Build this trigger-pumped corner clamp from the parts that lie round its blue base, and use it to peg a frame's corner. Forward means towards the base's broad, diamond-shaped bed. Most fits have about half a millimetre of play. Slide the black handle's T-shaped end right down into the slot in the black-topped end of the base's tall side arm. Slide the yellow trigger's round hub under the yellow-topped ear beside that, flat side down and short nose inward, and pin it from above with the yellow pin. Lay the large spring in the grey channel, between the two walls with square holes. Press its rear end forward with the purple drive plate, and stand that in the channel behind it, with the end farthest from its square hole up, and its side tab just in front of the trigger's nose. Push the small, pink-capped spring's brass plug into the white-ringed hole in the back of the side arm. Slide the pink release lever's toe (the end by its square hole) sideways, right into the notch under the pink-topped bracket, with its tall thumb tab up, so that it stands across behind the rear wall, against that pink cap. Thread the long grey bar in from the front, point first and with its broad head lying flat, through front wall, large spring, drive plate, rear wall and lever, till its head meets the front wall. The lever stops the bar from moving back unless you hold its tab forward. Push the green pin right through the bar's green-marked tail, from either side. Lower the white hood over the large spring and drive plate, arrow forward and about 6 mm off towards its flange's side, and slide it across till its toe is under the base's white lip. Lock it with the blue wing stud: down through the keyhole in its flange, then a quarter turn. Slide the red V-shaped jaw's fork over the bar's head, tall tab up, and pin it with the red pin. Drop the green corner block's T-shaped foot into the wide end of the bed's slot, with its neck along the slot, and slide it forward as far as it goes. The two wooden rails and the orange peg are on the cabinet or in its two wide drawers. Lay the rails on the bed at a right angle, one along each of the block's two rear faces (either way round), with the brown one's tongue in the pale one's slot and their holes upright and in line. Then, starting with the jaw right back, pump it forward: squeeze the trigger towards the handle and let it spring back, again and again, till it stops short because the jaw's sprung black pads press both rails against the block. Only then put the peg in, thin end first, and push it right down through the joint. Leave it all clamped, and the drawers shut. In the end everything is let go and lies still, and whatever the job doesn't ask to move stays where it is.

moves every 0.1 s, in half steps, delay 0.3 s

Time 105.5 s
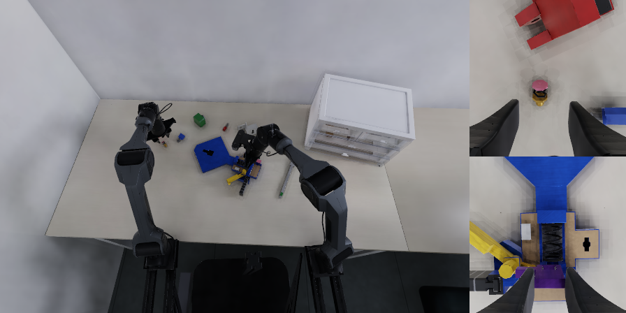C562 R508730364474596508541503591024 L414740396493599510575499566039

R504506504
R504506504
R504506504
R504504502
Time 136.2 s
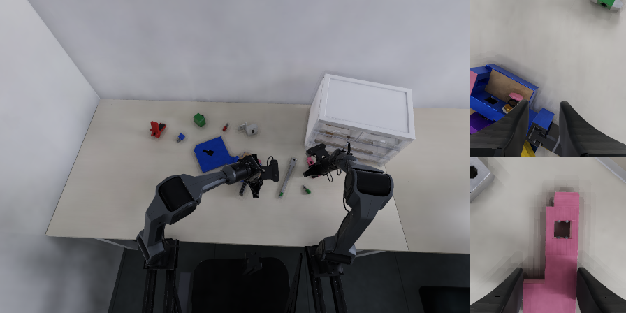C562 R582752359490597524593501537041 L518734343521595522503522403024

L506450500494466458504
L504448502494464458500
R498476498 L500446506494464458500
R496452498 L496446508494464458500
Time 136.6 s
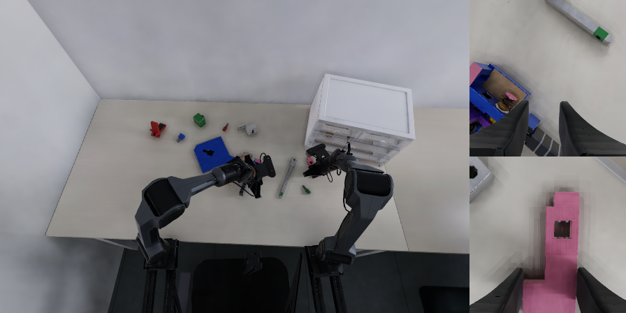C562 R582752359490597524593501537041 L518729341536590523524515404024

R476434491504504504490 L493448512496466462500
R455426488506506508490 L493452512496466464500
R453436486506508510490 L495456512498472470500
R443448483507510514490 L493460512499474472500
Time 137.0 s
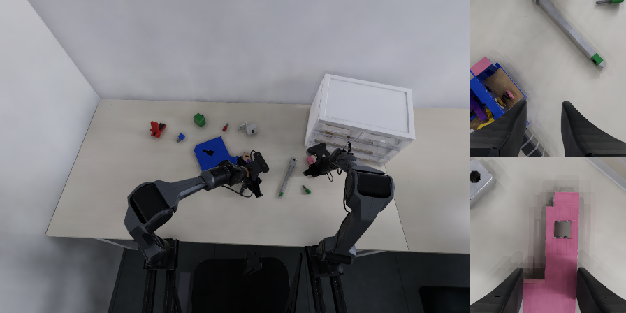C562 R582749359490596525593500537041 L517724340548583527544504410027

R433452481505510518490 L489460515499474472500
R425450482507512522490 L487460515499474472500
R445464487505508516490 L493464514501480478500
R444470497503510516490 L491464514501480480500
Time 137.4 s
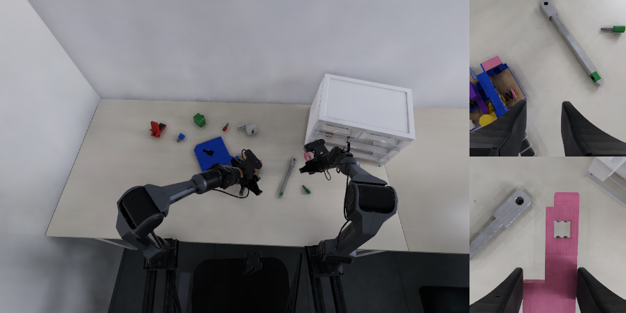C562 R574739358487594530594502534041 L515720340554577533557495418027

R436470507503510520490 L487464515501478478500
R423464516503512524490 L481462517499476476500
R441468517505508518490 L487466515501482480500
R439462519505510518490 L487466517501480480500
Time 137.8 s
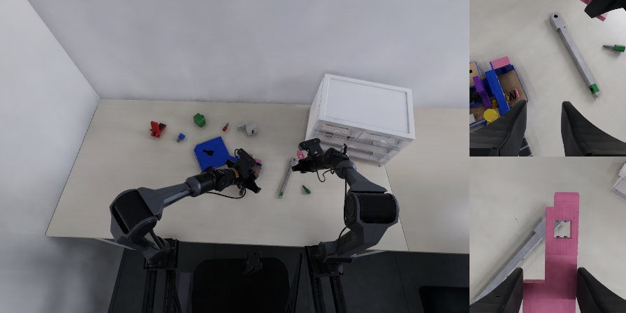C562 R566734357481592534595508530041 L514718341557573537564489424027

R433460519503510520490 L483466517503480480500
R421456524503512524490 L477464517503476478500
R439462519503508520490 L481468515503480480500
R437464513501508522490 L479468517501478480500
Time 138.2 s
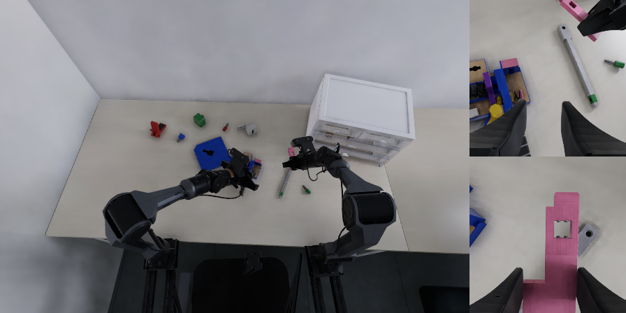C562 R555731359474590535595517526041 L511715342559569542570481432027

R430464512499508522490 L475468517501476478500
R419460512499508526490 L471466517501474476500
R436468507499506520490 L477470517503480480500
R436470503497506520490 L475470517503478480505
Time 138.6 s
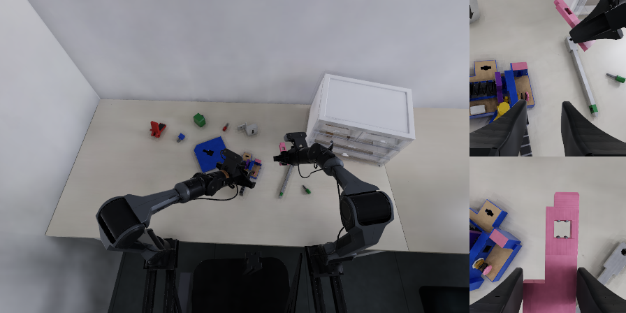C562 R543726363466586539594528520041 L507713343559564548576475440027

R430466502495506522490 L471468517503478480505
R420462502495506526490 L465468518503476480500
R436468501497504520490 L473470515503480482500
R436468497495504520490 L471472516503478482500
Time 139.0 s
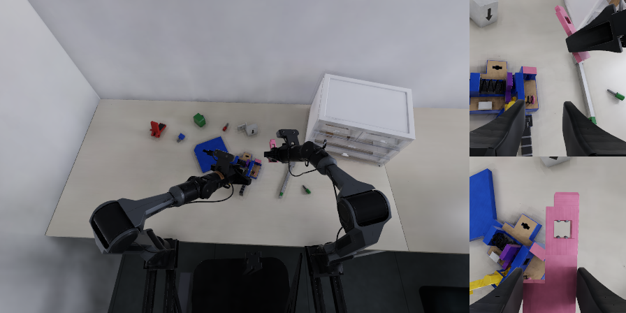C562 R532721364458582540591538517041 L503711344559560554580467450030

R430464494493504522490 L465472516503476480500
R422458494493504526490 L459472518503472478500
R438466495495504520490 L467474516503478482500
R435468491493502520490 L465474516503478482500
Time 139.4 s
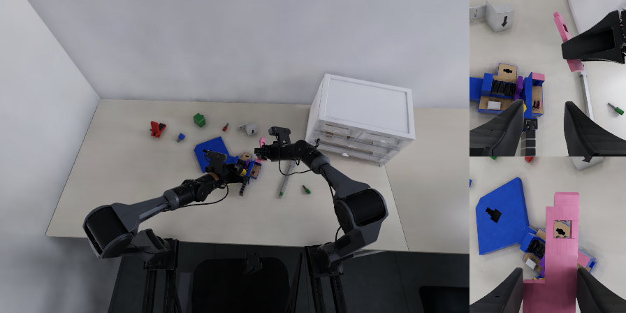C562 R520717363450577539586549514041 L498709345557556560582461459031

R427466492491502522490 L459474514505476482500
R419462490489504525490 L451474515505472480500
R440470493491502518490 L463476514505478484500
R436476499491502516490 L461478514503476484500
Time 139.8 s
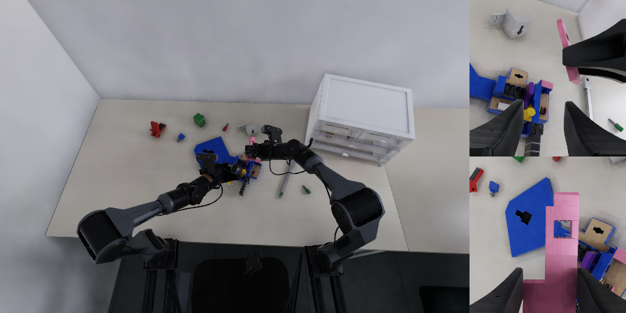C562 R509712362442573537580559509041 L492708347554552566583454468031

R428482508489502519490 L455478514503474482500
R420484510489502521490 L447478513503472480500
R438484505491500516490 L459480512505478484500
R446488505493500512490 L464480510505480486500
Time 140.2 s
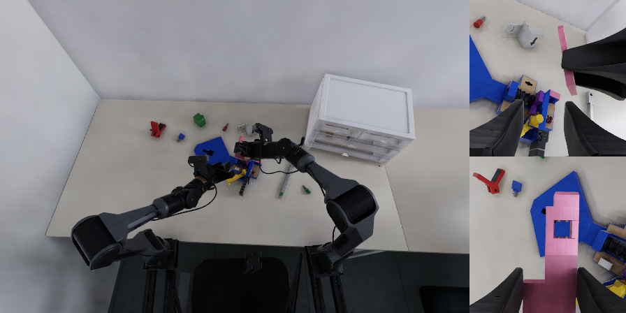C562 R498709361436569535574567505041 L486706347549548572583448478031

R452490506493500510490 L466482510505482488500
R454492506493500510490 L466482508505484490500
R458494504495500510490 L470484508505486490500
R466492504496500508490 L476484507506486492500
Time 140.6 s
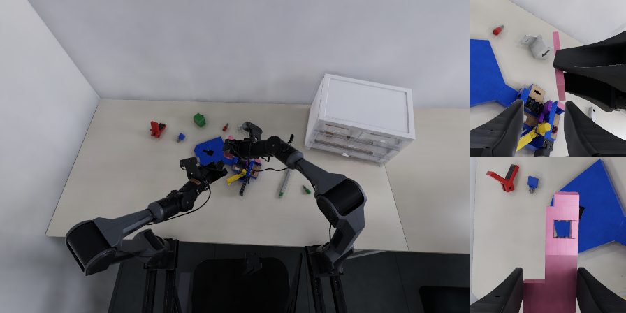C562 R488709363431565532569572500041 L480706348544545578581442488031

R472490503496500506490 L480482509506488492500
R476490505498500506490 L482482509506490494500
R478490505498500506490 L482484507504492494500
R478490505 L484484505504492494500
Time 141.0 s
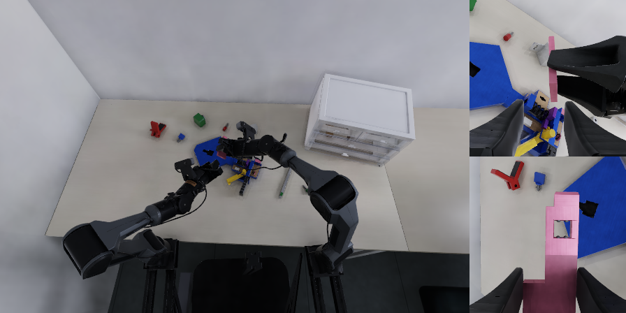C562 R482710363429564529566575497041 L476706349540543581579439493031

R478490505498500506490 L484486505504490494500
R482488503 L486486507504492496500
R488488503 L490486506506494496500
R494486502 L494484506506498498500
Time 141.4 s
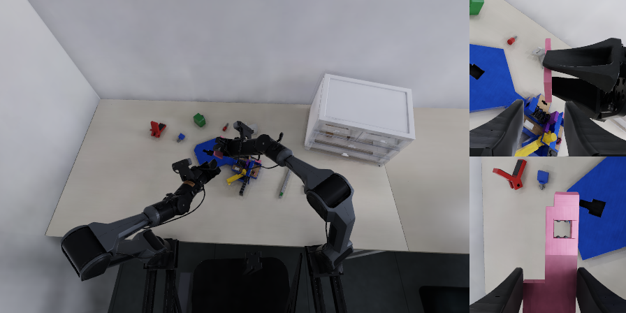C562 R479710364428563529565576496041 L474705349539542582578438495031

R496486502 L496484504506498498500
R496486502 L498484504506498498500
R496486502 L498484504
R496488502 L496488504
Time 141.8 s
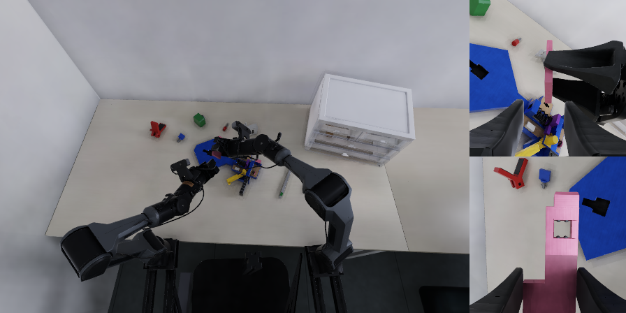C562 R478711364427563528564576495041 L473706349537542583578437498031

R498492500 L498492504
R500494500 L498494502
R500496498 L500496502
hold
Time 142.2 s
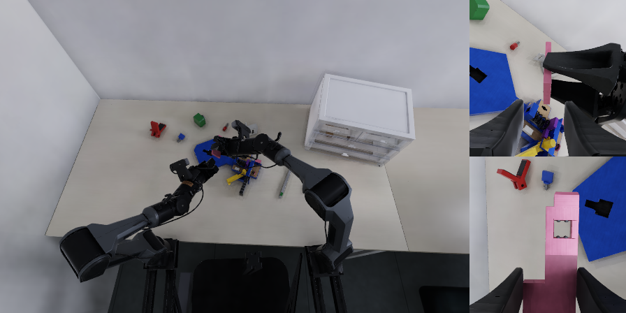C562 R477710364427562529564577495041 L473704349537541584577436497031

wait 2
L509504516
L515508527500502500500
L516510529
L515512527
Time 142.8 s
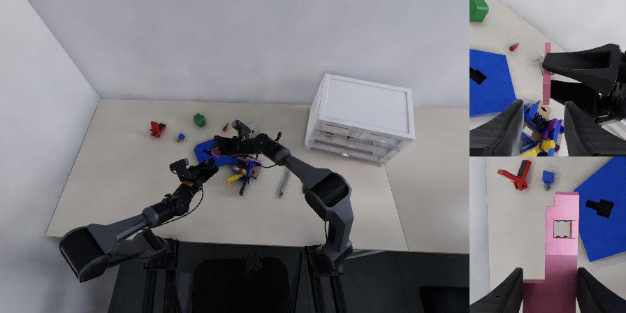C562 R477709364427562529563577495041 L473704349537540584577436497031

L513514523498502498500
L511512521
L509510516
L509508516
